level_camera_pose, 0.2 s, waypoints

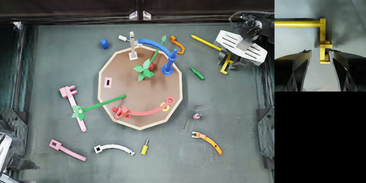R 293 693 251, -6 99 -11, 87 0 -49, 32. L -243 506 -80, 46 87 -19, 36 1 93, 24. Camera 718, -1 98 22, 100 1 0
R573673313494599489587500451032 L439627230546587481536501593024

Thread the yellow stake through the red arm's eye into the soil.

R573674312495599489587499451033
